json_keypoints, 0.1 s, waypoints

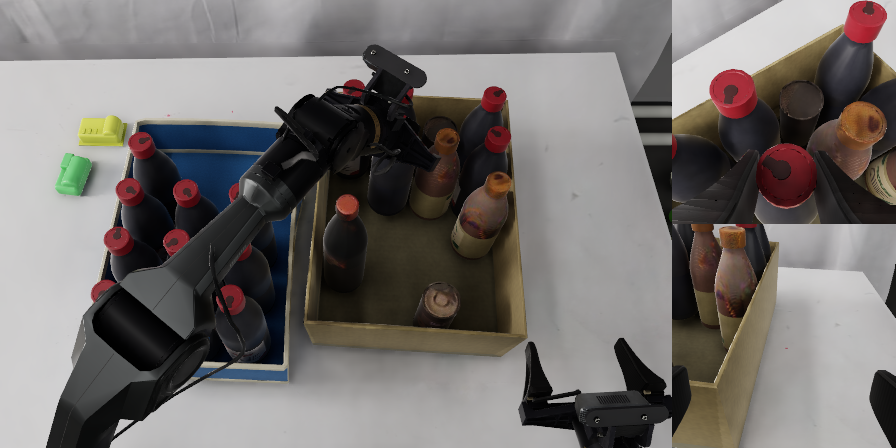R 180 -294 166, 97 2 -26, 3 -100 2, 100. L 474 -100 215, 55 -45 -70, -64 -77 -1, 30. Camera -3 0 865, 46 -2 -89, -2 -100 1
{"right": {"points": [64.4, -296.4, 196.8, 178.9, -234.2, 165.2, 181.9, -353.8, 167.3]}, "left": {"points": [408.9, -45.6, 299.8, 458.1, -119.3, 215.0, 490.6, -80.7, 215.4]}}

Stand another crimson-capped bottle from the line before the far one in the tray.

{"right": {"points": [64.5, -296.5, 197.0, 179.0, -234.4, 165.1, 182.0, -354.1, 167.6]}, "left": {"points": [407.3, -45.7, 307.2, 469.1, -108.0, 224.7, 481.8, -92.5, 224.9]}}
